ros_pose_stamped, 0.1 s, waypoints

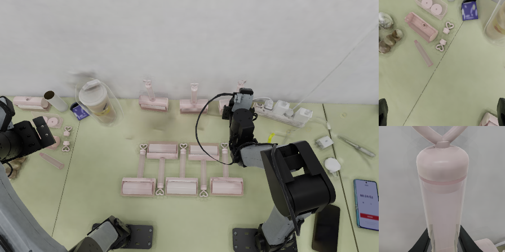R 476 -150 123, 98 -7 -20, -7 -100 1, 20. L 216 410 314, 36 30 -88, 51 -85 -8, 98. Camera 57 11 811, 39 1 -92, 3 -100 0
right_pose: {position: {x: 0.4755, y: -0.1503, z: 0.1231}, orientation: {x: 0.775, y: -0.024, z: 0.631, w: 0.025}}
right_gripper: {position: 0.0201}
left_pose: {position: {x: 0.2160, y: 0.4095, z: 0.3140}, orientation: {x: -0.938, y: -0.251, z: -0.218, w: 0.102}}
left_gripper: {position: 0.0982}

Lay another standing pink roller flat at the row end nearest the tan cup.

right_pose: {position: {x: 0.4752, y: -0.1505, z: 0.1336}, orientation: {x: 0.764, y: -0.028, z: 0.645, w: 0.021}}
right_gripper: {position: 0.0000}
left_pose: {position: {x: 0.2157, y: 0.4088, z: 0.3136}, orientation: {x: -0.938, y: -0.250, z: -0.218, w: 0.102}}
